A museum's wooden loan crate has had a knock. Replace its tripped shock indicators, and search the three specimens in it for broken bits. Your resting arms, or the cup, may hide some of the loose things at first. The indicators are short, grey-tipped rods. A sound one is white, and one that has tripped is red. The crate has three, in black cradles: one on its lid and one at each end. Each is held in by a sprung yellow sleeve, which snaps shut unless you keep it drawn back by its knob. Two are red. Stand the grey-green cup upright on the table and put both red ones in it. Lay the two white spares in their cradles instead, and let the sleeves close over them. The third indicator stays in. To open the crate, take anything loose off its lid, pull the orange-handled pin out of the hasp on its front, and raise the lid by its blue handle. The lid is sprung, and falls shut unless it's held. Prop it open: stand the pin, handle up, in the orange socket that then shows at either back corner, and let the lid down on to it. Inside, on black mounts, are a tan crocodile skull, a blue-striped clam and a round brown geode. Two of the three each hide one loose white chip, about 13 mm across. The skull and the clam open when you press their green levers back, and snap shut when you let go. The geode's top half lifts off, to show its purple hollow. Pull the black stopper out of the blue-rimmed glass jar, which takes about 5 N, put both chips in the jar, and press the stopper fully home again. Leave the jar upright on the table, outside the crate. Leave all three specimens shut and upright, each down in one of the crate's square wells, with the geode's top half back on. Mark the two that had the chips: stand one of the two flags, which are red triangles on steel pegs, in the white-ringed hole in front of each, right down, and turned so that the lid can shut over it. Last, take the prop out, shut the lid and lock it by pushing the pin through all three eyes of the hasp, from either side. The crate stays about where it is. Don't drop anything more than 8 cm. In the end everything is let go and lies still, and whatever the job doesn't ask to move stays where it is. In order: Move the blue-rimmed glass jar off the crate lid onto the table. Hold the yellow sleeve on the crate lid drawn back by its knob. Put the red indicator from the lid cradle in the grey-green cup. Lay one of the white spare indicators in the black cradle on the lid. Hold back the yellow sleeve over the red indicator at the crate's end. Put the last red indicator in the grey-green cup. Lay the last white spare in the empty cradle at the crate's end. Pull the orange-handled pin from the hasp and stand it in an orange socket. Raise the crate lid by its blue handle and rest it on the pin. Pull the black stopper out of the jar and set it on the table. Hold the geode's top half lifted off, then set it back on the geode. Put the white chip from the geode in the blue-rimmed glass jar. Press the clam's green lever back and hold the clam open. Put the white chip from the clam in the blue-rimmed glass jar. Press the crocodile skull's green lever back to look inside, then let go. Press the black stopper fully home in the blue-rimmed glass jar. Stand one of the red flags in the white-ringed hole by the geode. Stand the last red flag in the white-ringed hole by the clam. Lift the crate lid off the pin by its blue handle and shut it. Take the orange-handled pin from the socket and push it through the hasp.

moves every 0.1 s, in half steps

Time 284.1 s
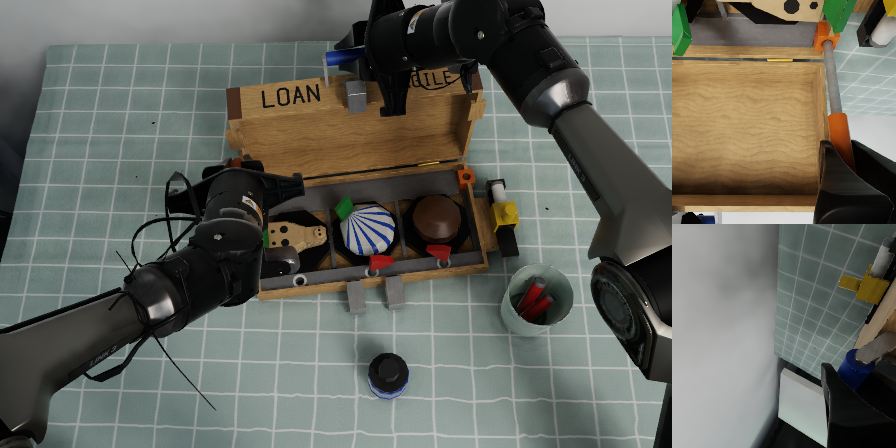C568 R498665367445575537510550414016 L466681342489565575401500486014

L457468494
L453478492
L471486496
L488490498
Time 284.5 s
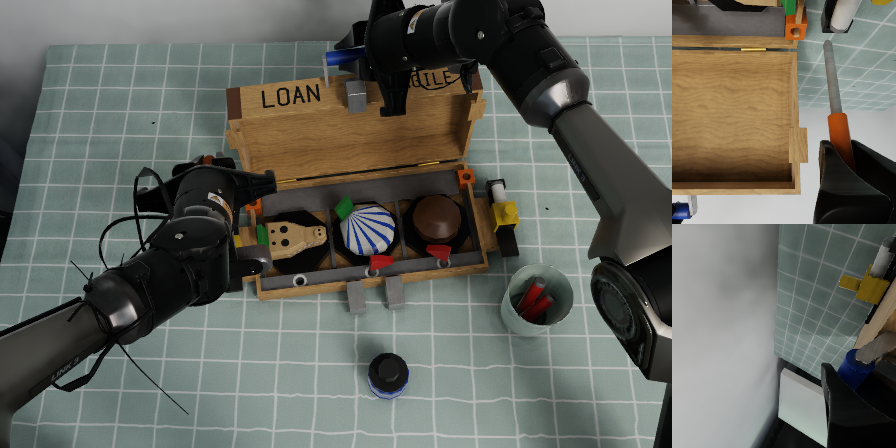C568 R498665367445575537510550414016 L459679341488565575401499485014

L538464497507508477490
L581438491514514454490
R502488469 L612410480515520435490
R504478439496500501490 L629394470516526423490
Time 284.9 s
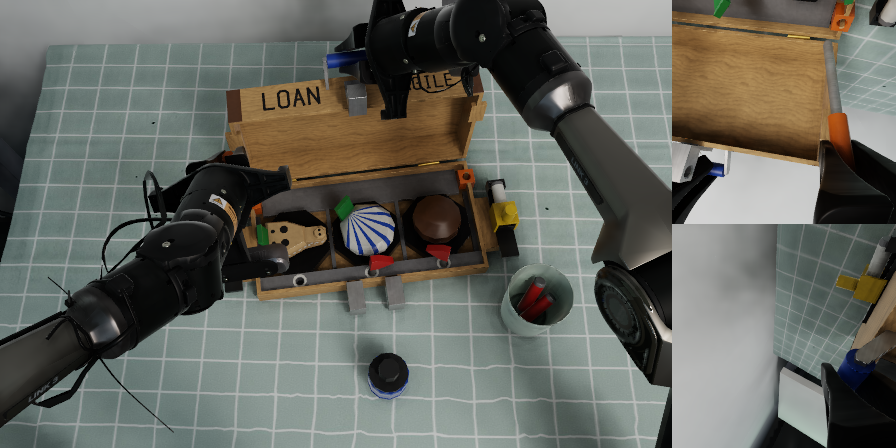C568 R499664364445575536510549414016 L469671339507562578403521492014

R509482406494500501490 L623388455510526416490
R511488389492500501490 L613392442504528413490
R510502384492500501490 L557454431483512403490
R510514384492500501490 L505518423459500397490
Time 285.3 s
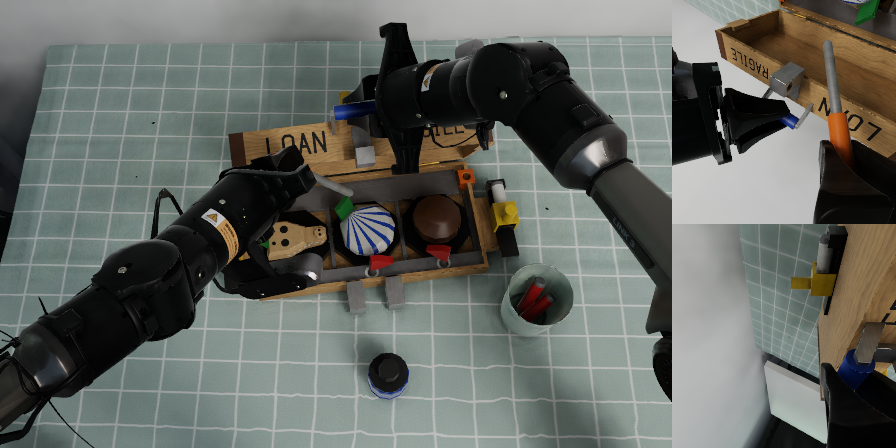C568 R501664345446577532511545411016 L483660330543551574424565500014

R511530387494500501490 L469564434448490414490
R509540392494500501490 L458570447451486436490
R509554402494500501490 L456578444446478443490
R507564408494498501490 L450590432439474442490
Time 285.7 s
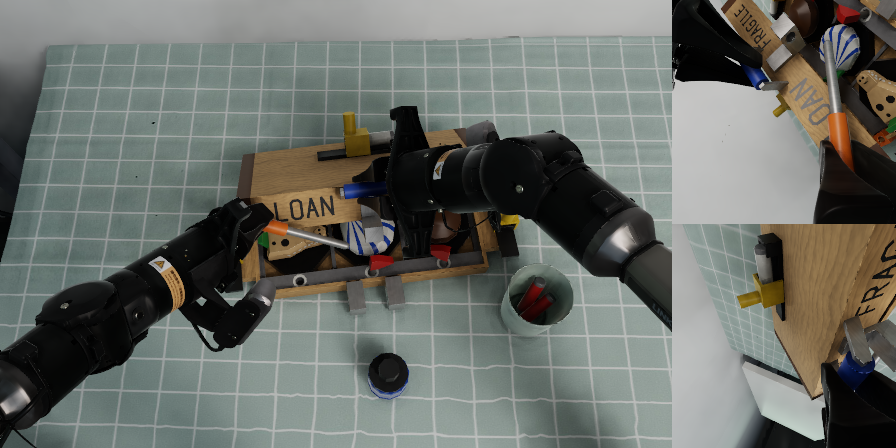C568 R503672325446580528511539409016 L474676320554555563454582468014

R505572421496498501490 L450604430431466443490
R504578431498498500490 L454612434426462444490
R502570453500498500490 L460612443424458450490
R500562470500498500490 L463614449423456454490
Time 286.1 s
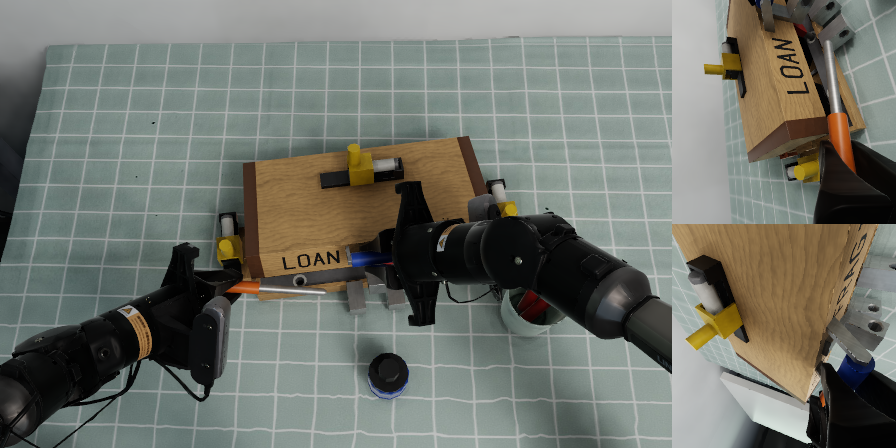C568 R505686313447581523511534407016 L465696308557564551487568428014

R498540484 L474584461438460462490
R497528490 L484556470455468470490
R496512499 L494524487475480479490
R494504503 L499508496488490488490
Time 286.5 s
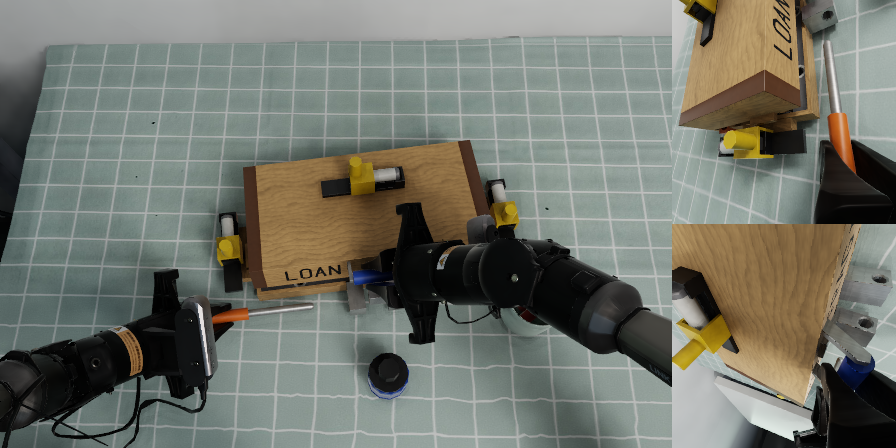C568 R505691310447581523511534407016 L461706303558568544508549413014

R497498505 L504498501497496492490
R497494505 L506498501
R497494505 L504498501
R497494505 L504498499
